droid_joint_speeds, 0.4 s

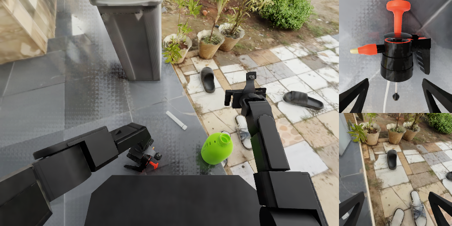R joints -7 8 -1 -86 0 0 35, 616 -273 344, 85 -9 -52, -3 -99 13, 99. L joints 29 -13 -68 47 -29 -59 -25, 432 169 90, -2 19 -98, -87 47 11, 83. Torso joints 280. Base. Camera 218 25 848, 50 0 -86, 0 -100 0

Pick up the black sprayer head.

[0.00, 0.00, 0.00, 0.00, 0.00, 0.00, 0.00, 0.01, 0.02, 0.14, -0.17, -0.44, -0.16, 0.27, 0.33, 0.16, 0.000, 0.000, 0.000, 0.000]
